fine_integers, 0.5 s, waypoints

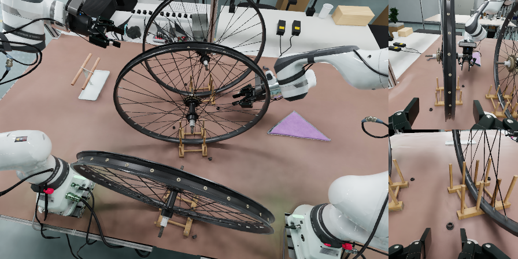R 519 -176 92, -1 82 -57, 100 2 0, 44. L 514 337 383, 16 -89 -44, -98 -18 2, 79. Camera -105 -63 839, 48 8 -87, 16 -99 0
51947,-17587,9172,-16217,-16520,-8531,4380,51404,33745,38293,16979,-14011,10469,7876

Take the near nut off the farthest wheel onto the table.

51879,-17889,9177,-16263,-16636,-8374,4403,51398,33690,38266,17019,-13973,10375,7841
